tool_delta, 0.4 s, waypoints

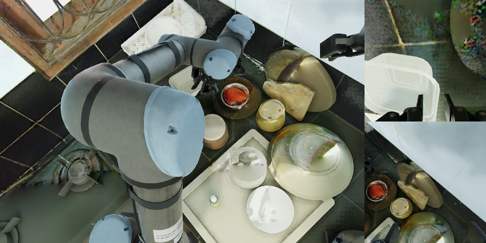R 239 468 332, 4 91 42, 100 0 -9, 88. L -122 833 519, -54 84 -8, 49 23 -84, 30. Camera 887, -19 89 42, 98 21 0

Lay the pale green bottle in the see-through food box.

R500500500 L466360490480509453523
